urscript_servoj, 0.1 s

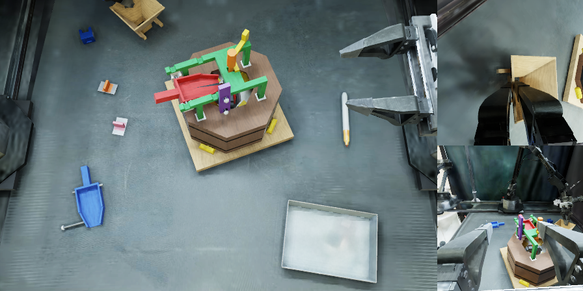R joints 0 -56 69 0 -15 -1, -8 -174 297, -3 100 2, 100 3 4, 62. L joints 66 12 31 -59 41 57, 310 193 56, 3 -65 -76, -62 -61 50, 2. Camera -247 -8 722, 33 1 -94, 0 -100 0
servoj([0.0060, -0.9845, 1.2053, -0.0074, -0.2569, -0.0215]) # right
rq_move(0) # right
servoj([1.1459, 0.2171, 0.5432, -1.0357, 0.7196, 0.9910]) # left
rq_move(245) # left

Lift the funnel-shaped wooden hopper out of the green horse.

servoj([1.1492, 0.2177, 0.5570, -1.0715, 0.7033, 1.0315]) # left
rq_move(255) # left
